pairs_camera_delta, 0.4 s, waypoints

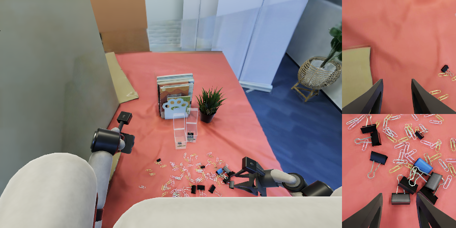R 253 255 646, -69 33 65, 31 -68 67, 41. L -173 117 682, 15 21 97, 97 18 -18, 35. Base. Camera 693, 0 -70 -71

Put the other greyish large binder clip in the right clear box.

R: position x=+3 y=+25 z=+25 rotation rx=-0.1 ry=-0.7 rz=-0.4 grip=+1 | L: position x=+0 y=+0 z=+0 rotation rx=+0.0 ry=+0.1 rz=+0.0 grip=-1 | base forward=+0 left=+0 turn_left=+0.0
